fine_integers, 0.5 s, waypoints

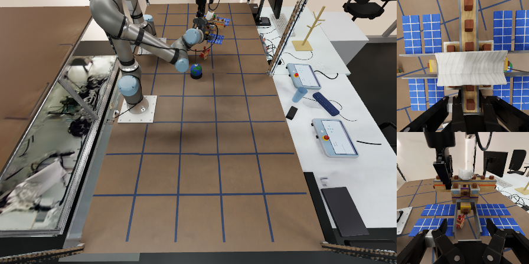R 472 35 297, 24 84 -48, 96 -29 -1, 86. L 458 196 314, 3 -2 -100, -29 -96 1, 32. Camera 434 -1131 991, -1 49 -87, 100 -1 -1
47192,3518,29683,-18310,-13536,-10671,8559,45808,19613,31428,30969,-4527,478,3218

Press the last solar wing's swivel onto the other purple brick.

46556,1250,31001,-18320,-13523,-10658,8570,45797,19598,31426,30962,-4528,480,0
